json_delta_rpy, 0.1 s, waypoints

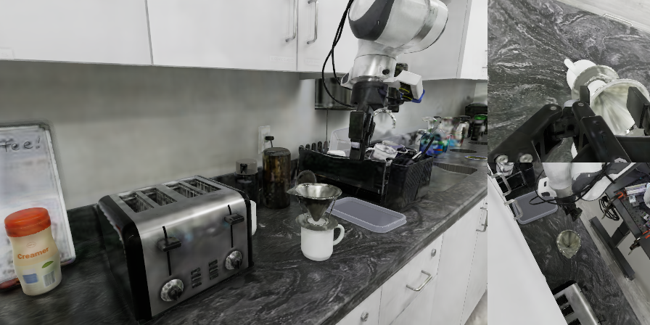R 484 -72 250, -2 26 -96, -24 94 26, 40. Camera 173 513 390, 76 -60 -24, -63 -78 -3

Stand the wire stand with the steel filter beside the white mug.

{"arm": {"position": {"x": 39.2, "y": 3.8, "z": -9.9}, "rotation": {"roll": 6.6, "pitch": -4.8, "yaw": 5.7}}}
